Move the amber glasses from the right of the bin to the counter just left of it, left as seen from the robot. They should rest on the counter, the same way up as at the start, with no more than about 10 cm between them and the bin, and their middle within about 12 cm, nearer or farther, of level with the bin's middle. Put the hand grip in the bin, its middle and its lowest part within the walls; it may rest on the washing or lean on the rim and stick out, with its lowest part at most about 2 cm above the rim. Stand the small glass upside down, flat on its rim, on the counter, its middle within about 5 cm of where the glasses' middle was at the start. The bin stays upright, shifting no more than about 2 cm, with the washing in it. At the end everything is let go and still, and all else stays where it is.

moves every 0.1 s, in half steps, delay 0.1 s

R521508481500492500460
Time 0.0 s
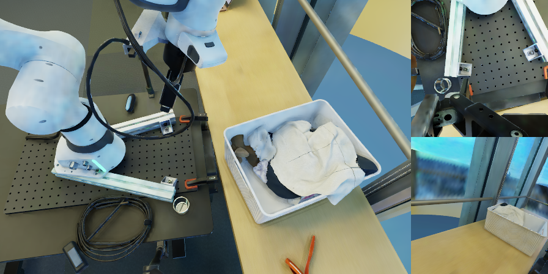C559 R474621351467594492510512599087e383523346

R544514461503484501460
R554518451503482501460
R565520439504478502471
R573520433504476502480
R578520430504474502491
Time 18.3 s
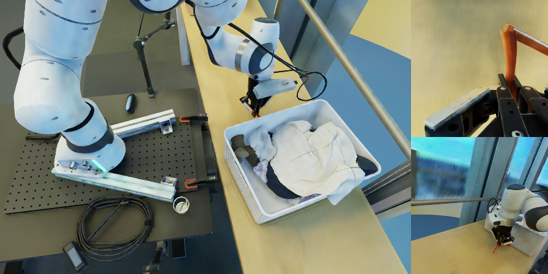C559 R546693393506597477406497465010e474545363

R539536512503502493491
R538530510502502492491
R537530511502502492491
R536530510502502492491
R534526511503504493491
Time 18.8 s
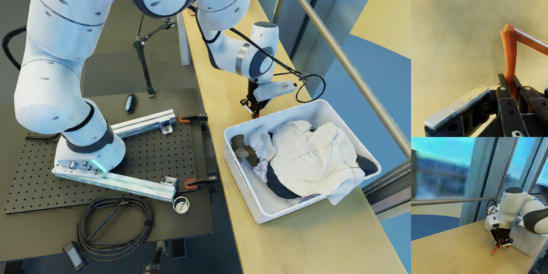C559 R547696393506597477407497463010e476547364

R534522511503504493491
R536518510503504493491
R534516511503504493491
R534516511503504493491
R533516509503504493491
R533516509503504493491
R533516509503504493491
R533516509503504493491
R533516509503504493491
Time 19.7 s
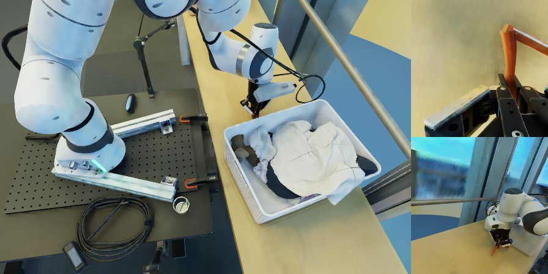C559 R548696393506597477407497463010e476548365

R527516508501504494491
R519514507
R511510505
R505504504
R504500502
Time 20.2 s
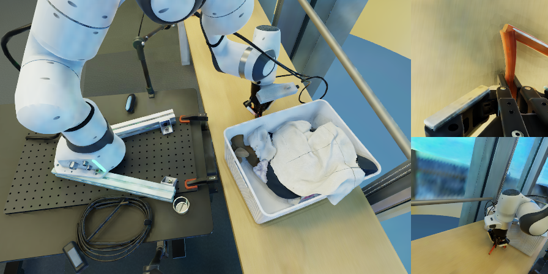C559 R551698394508597477406499465010e478550365

hold
hold
R500500500501502497531
R500500500501502497531
R500500500500502500530
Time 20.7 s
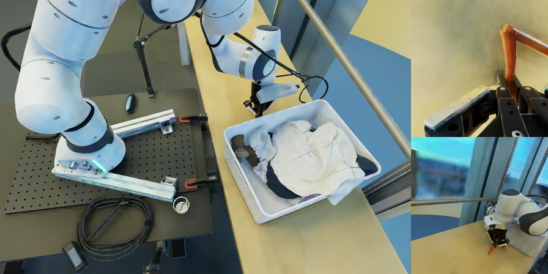C559 R551698394508597477406500465020e478550365

R497500499500500500521
R498500501500500500511
hold
hold
hold
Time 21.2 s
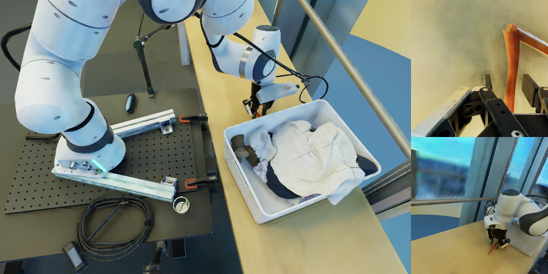C559 R552697395509597478406501465040e476548365

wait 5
R496454498
R492410498
R457384500502506506514
R414372498502510513514
R379400493503510519512
R365432486503508519500
R362460482505508521500
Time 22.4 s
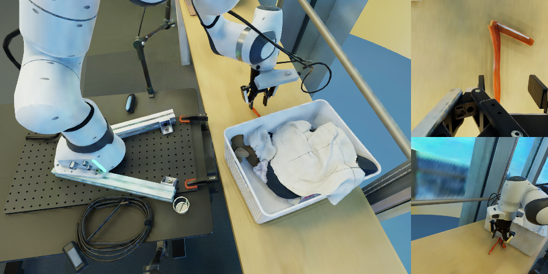C559 R542682397504598480404498472055e468539363

R364476481503508522500
R368478483505508521500
R373476484503508519500
R375474486503508519500
R375472486503508519500
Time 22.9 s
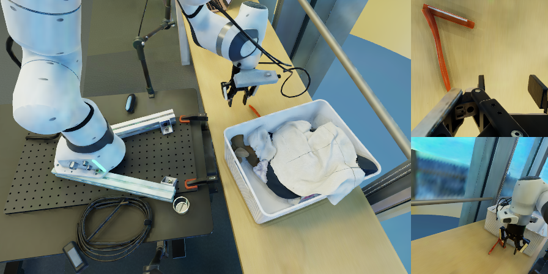C559 R524682398494598482403490478055e461533361

R377470487503508519500
R376470485504508517500
R378470484504508517500
R381472484504508517500
R381472484504508517500
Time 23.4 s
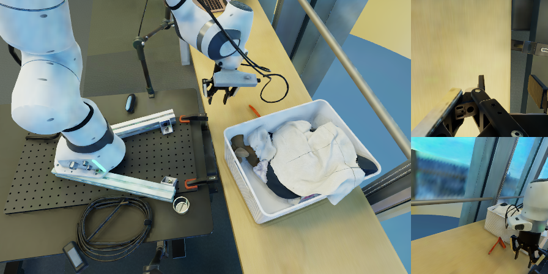C559 R503680399482597486403480486055e453528360

R382472486504508517500
R383472485504506517500
R383472485506506515500
R385472484506506515500
R387472483506506515500
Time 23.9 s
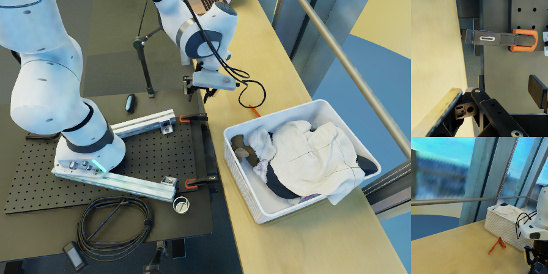C559 R485679400473596491404472492055e446524360

R387474483505506514500
R386474485503506515500
R389474486502506513500
R389476493502506513500
R390478498502506511500
